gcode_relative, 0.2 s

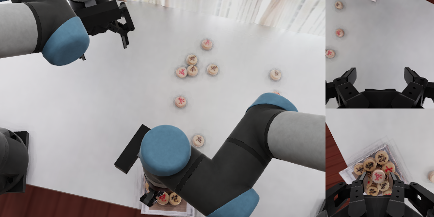R 35 9 47, 0 0 -100, 94 -35 0, 40. L 270 195 128, -29 -17 -94, -51 86 0, 84. Camera -117 -23 958, 32 7 -94, 22 -98 0

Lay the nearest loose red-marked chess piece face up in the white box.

T1 G91 G1 X0.6 Y1.1 Z2.5 A-0.1 B0.1 C0.0 S41.2
T2 G91 G1 X0.0 Y0.0 Z0.0 A0.0 B0.0 C0.0 S84.5
